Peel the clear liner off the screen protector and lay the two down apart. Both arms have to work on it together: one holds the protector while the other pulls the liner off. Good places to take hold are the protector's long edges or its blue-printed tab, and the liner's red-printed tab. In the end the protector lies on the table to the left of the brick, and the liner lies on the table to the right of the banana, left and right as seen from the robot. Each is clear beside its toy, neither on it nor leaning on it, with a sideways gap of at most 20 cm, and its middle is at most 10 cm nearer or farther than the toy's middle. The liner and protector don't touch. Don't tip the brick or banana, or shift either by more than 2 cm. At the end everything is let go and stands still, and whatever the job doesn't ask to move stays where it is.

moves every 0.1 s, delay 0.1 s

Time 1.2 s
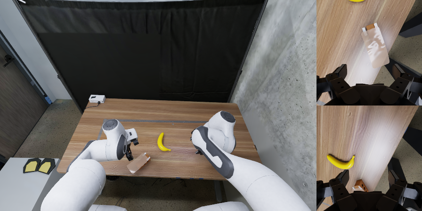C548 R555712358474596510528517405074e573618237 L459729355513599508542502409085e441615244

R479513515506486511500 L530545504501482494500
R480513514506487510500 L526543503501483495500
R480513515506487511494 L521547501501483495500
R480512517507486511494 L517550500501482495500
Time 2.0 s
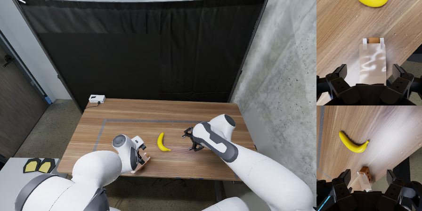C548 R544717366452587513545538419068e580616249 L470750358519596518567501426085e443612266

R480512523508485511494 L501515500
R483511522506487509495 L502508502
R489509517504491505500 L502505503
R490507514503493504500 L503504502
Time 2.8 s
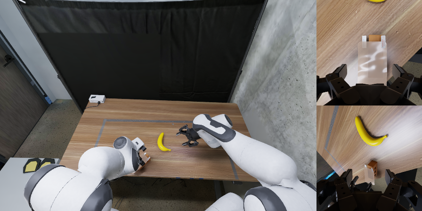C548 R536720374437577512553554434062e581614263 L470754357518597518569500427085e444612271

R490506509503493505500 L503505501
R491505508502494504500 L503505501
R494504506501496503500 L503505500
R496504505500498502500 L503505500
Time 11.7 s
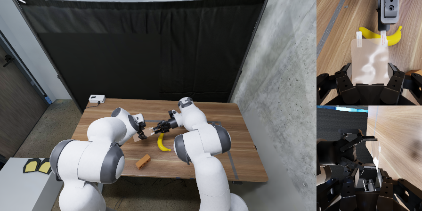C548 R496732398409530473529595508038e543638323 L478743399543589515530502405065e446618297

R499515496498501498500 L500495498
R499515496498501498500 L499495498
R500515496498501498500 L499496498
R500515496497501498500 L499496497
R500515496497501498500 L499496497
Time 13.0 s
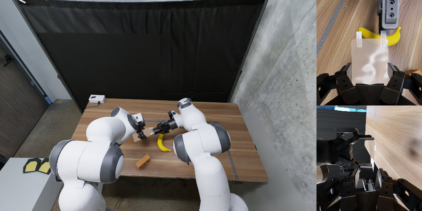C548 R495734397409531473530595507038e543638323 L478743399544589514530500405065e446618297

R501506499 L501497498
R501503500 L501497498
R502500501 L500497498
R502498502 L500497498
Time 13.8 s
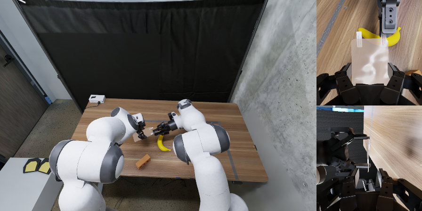C548 R496736396409531473531595505038e543639323 L478742399545588514530500404065e446618297

R500497501 L499498498
R500497501 L499499498
R500497501 L499500498
R500497501 L499501497
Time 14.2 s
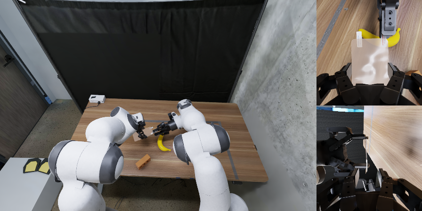C548 R496736396409531473531595505038e543639323 L478742399545588514530500404065e446618296

R500497501 L499502497
R500497501 L499502497
R501495502501498500489 L499502497
R502493503500496500489 L499502497
R502494502500496500486 L499502497
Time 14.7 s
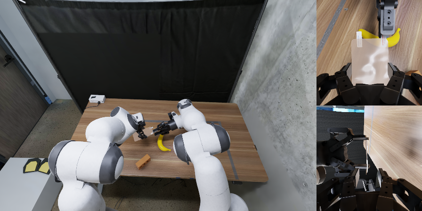C548 R496736397409531473531595505032e543639323 L478741399545588514529500404065e446618296

R502497500500496499500 L499501498
R503501497500496499500 L499501498
R503503495499497499500
R503504494499497499500
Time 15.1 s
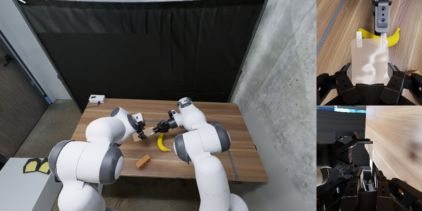C548 R495734399409531473530595506023e543639324 L478742399545588514530500405065e446618296

R504504494499497499500
R504504494499497499500
R504504494499497499500
R503504494499497499500
R503504494499496499500
R503503495499497499477
R503503495499497499477
R503503496499497499479
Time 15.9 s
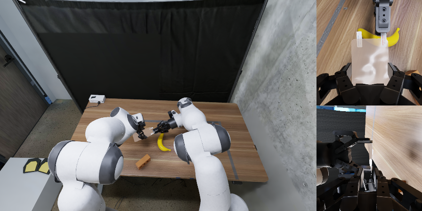C548 R496734398409531472530595506014e544639324 L478742399545588514530500405065e446618296

R502503496499497499494
R501502496 L499502501
R501501496 L499503501
R501501497 L499503501
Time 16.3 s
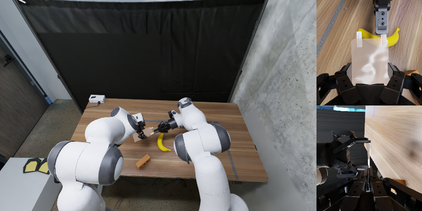C548 R496734398409531472531595506002e544639324 L478741398545588514530500405065e446618296

R501501497 L499502501
R501501497 L499502502
R501501497 L499502502
R501501497 L499502502
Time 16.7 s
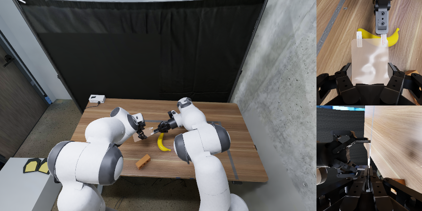C548 R496734398410532471531595506002e543639324 L478741398545588514530500405065e446618296

R500497497501499498498 L499502502
R498493497502499496498 L499501502
R497490497502499494498 L498501503
R496486497503500492498 L498501503
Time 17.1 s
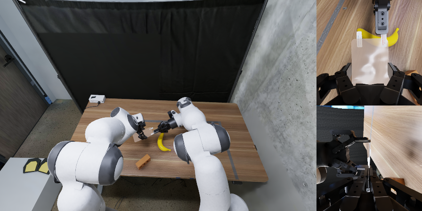C548 R496735398410533470532594506002e543639324 L479742398545588514530499405065e446618296

R500483498504501492498 L498501503
R504480499504502493498 L498501503
R514480502503502495498 L498501503
R523482506503503496498 L498501503
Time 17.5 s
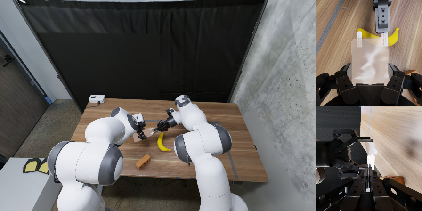C548 R496731398413538468537592509002e544637322 L479742398545588514530500405065e446618296

R534485510502503497498 L499501503
R541486513501503498498 L499501502
R541486513 L500501502
R543486515 L500501502
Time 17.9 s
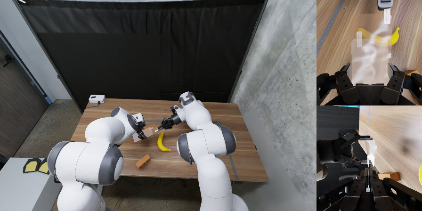C548 R505727400414541469540591510002e547635321 L478742398544589514530500405065e446618296

R541487516
R537489516
R525494514
R520497513
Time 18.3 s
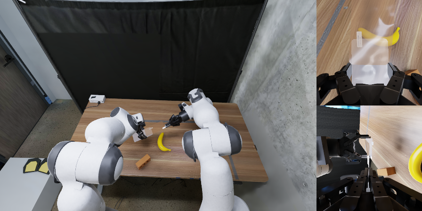C548 R518722403414540470540591509002e552635322 L478742398544589514530500405065e446618296

R516499512
R515500511
R515500511
R514500510
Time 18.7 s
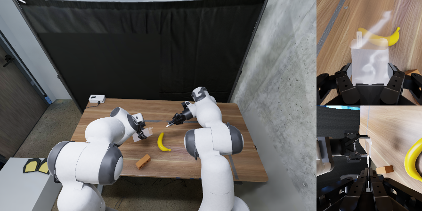C548 R523721405414540470540591509002e554636324 L478742398544589514530500405065e446618296

R512500510
R510500509
R509499508
R509499508
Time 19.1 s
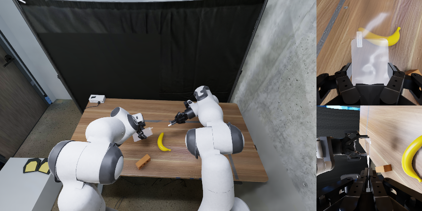C548 R527720407414540470540591509002e556637325 L478742399544589514530500405065e446618296

R508500508
R506501507
R503502506
R501502505
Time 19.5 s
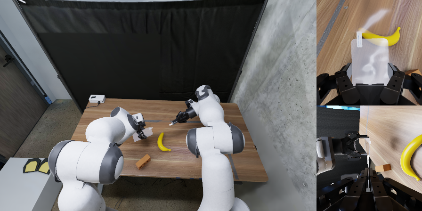C548 R529720407414540470540591509002e556638326 L478742399544589514530500405065e446618296

R500502505
R500502504
R500501504
R499501503
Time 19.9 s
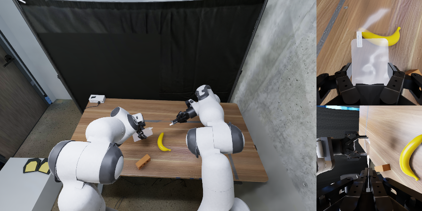C548 R529720408414541470540591509002e557638326 L478742399544589514530500405065e446618296

R499501503
R499501502
R499501502
R499501502
R499500502
R499500502
R499500502
R498501502
R498501502
R511505499501502501498 L487502492500500501490
R525510496 L475505484499500502490
R537514493501503503498 L463507476499500504490
R532511493501502503498 L469505476499500503490
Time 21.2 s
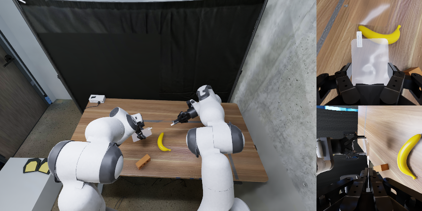C548 R532721408414542471541591508002e557639327 L475743398544589514530500405065e445618296

R535512490501502504498 L466503472499501504490
R535513489502501504498 L464502469499501505490
R538514487502501504498 L459502466499501506490
R529511489502501504498 L467501471499501504490
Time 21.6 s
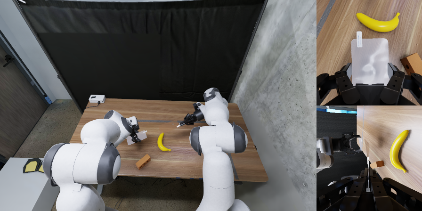C548 R544725406412540473539592507002e561641329 L466746393541590512530499405065e443617294

R531511489502501504498 L465501471499501504490
R533512488502501504498 L463502470499501505490
R538513488502501504498 L459503467499501506490
R529510490502501503498 L468501472499501505490
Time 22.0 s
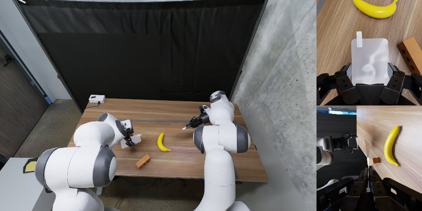C548 R554728404411538475537593506002e566643331 L456748387538592511530499405065e441616291

R531511491503501503498 L467501471500501505490
R533511491503500503498 L465502470500501505490
R538513490503500503498 L460504467500501506490
R529510493502500503498 L467502473500501505490
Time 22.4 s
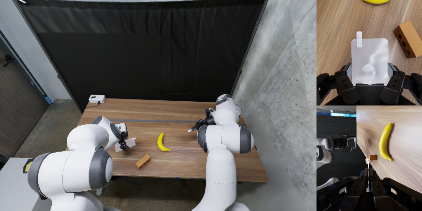C548 R564732401409536477536593505002e571645332 L446749381535593510530499405065e439615288

R532512494502500503498 L467505473500501505490
R534513493502500503498 L466509473500501506490
R538515492503500503498 L463513471500501507490
R540521492503500504498 L467521473500501507490
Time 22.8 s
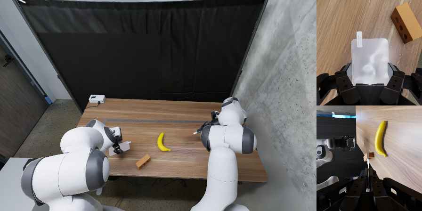C548 R574735398408534479534594504002e576648334 L437752375532594508530498405065e437614286

R540526492503500504498 L473528477499501507490
R535527494503500504498 L480530482499501507490
R525534496502499503498 L487540489499500506490
R516539498502499503498 L492548494499500505490
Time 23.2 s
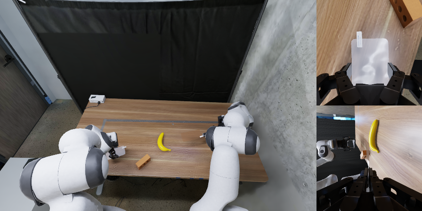C548 R586742395407532482532595504002e583654336 L430758369528596508529499404065e436615288

R508533500503498502498 L495544497500500503490
R502537501503498502498 L498539499499500503490
R500541503503498501498 L498532502
R500534504504499501498 L497522505
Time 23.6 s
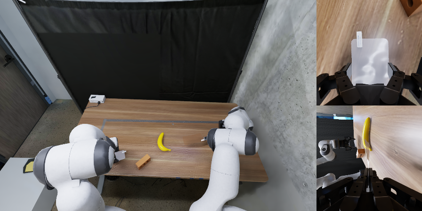C548 R589753394407530481530595503002e587662339 L429769367526596507529499404065e438618297

R501530505504499501498 L497517505
R502525505504500501498 L496514504
R502519506504500500498 L496511503
R502515506504501500498 L497510503
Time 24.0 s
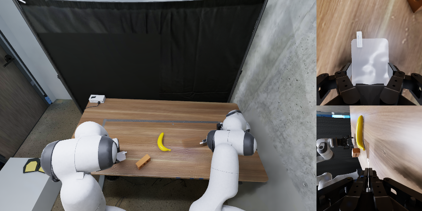C548 R589762393407530479530595503002e588668341 L429773368526596506529499404065e438620302

R501510506504501500498 L497508502
R500507506504501501498 L497507502
R500504506505501501498 L497506502501499501520
R500503506505501501498 L497505502501499501520
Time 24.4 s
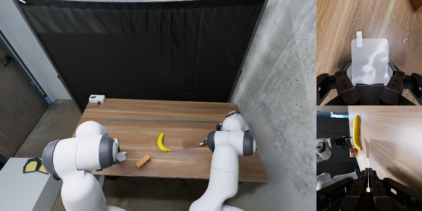C548 R589765394407530479531595503002e589670341 L429774368526596506529499404065e439621303

R501502505504501501498 L497505502501499501520
R501502505504501501498 L497505502501499501509
R500502505504501501498 L497505502
R500502505504501501498 L497505502
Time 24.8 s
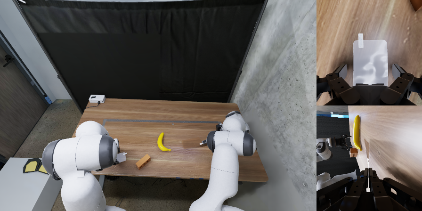C548 R589765394407530479530595503002e589670341 L429774368526596507528499404085e438621304

R500502505504501501498 L497505501
R500502505504501501498 L498505501
R500502505504501501498 L498505501
R500502504503501500498 L498504501
R500501503 L498504501
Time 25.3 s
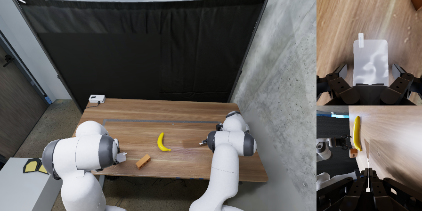C548 R589765394407530480530595505002e590670341 L429775368526596507529499404085e438621304

R499499501503501494514 L498504501
R497497500503500488512 L498504501
R495497499504500484520 L498488501
R492495495504499481508 L498473501
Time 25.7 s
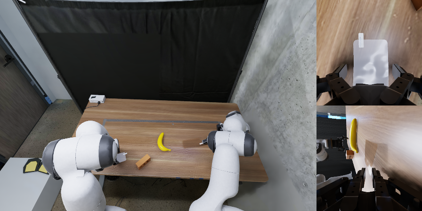C548 R591768396408536482535593507014e589669341 L429775368526596507529499404085e438621303

R491494491504499481507 L498464501
R492495489504500481506 L500451499
R494497487504500480506 L502444495
R496498486503501482506 L504446490
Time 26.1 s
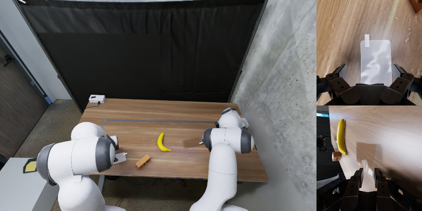C548 R590769398417553483552585511025e581661340 L427767371524597507528500404085e437618298

R499497486503500482500 L506445487
R503496487503500482500 L506446486
R505495487503500482500 L505451486
R509487489503501484517 L502465486
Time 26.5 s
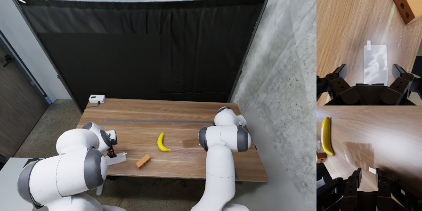C548 R591770399428568485567573515028e574654338 L428753372525596508528500404085e435614284

R512480490503501485517 L500480486
R513466490502501490536 L499492485
R512456491500502494523 L499498486498498502500
R510452491499503497519 L499499487497498502500
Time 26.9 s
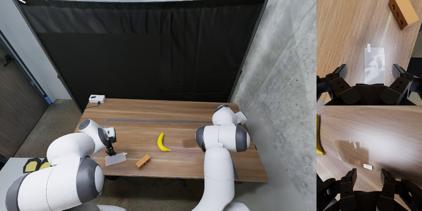C548 R596767399439578487576563518053e570648334 L428746371527596509528501404085e435613277

R505461490499503499505 L498498489498498502500
R501466489498502500520 L498498489498499502500
R499472488498502501520 L499497490498499502500
R499475488497502501520 L498497490498499502500
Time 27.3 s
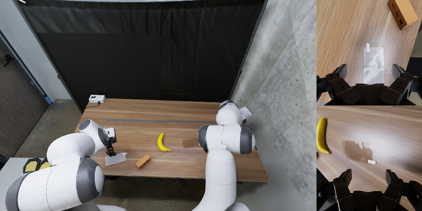C548 R600756400440579488577561518070e570643330 L428746371526596509528501404085e435613277

R499477489497502501510 L499497490498499502500
R499478490497502501500 L499497490498498502500
R499479491 L499497490498498502500
R499480492 L499497490498498502500
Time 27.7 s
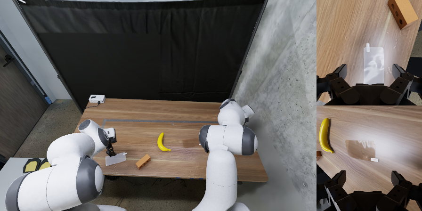C548 R601752399440579488577561518085e571641329 L428746371526596509528501404085e435613277

R500481492 L499497490
R500481492 L499497490
R500482492 L499497491
R499485492 L500497492
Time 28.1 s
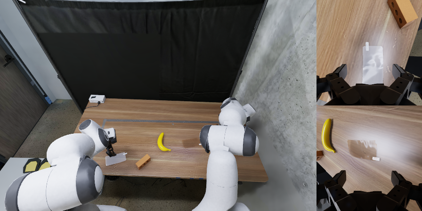C548 R601749399440579488577561518085e571640328 L428746370525597508529500404085e435613276

R499487492 L500497495
R498489492 L501498497
R498490492 L501499498
R498491492
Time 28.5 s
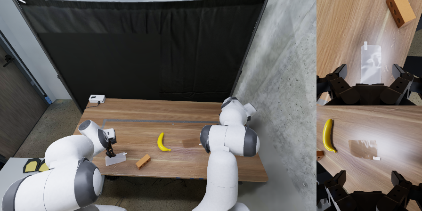C548 R602748399440579488577561518085e571639327 L428746369525597508530500404085e435612275

R498491492
R498491494
R498493494
R498494494
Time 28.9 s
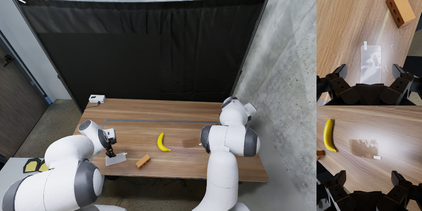C548 R602747399440579488577561517085e571639327 L428746368524597507530500405085e435612274

R498494494
R498494494
R498494494
R498495495
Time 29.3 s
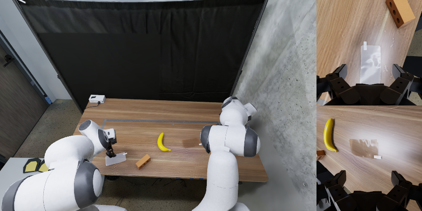C548 R602747398440579487577561516085e571639327 L428746368524597507530500405085e435612274

R498496496
R498499497
R498501497
R498502498
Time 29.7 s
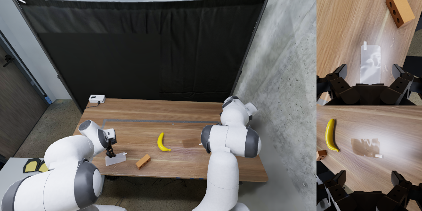C548 R602745398439579487577562515085e571638326 L428746368524597507530500405085e435612274

R498502498
R498502499
R498501499
R499501500
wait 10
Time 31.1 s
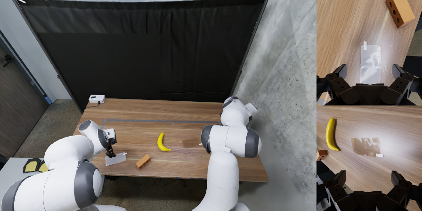C548 R601745397439578487577562515085e571638326 L428746368524597507530500405085e435612274

hold
hold
hold
hold
hold
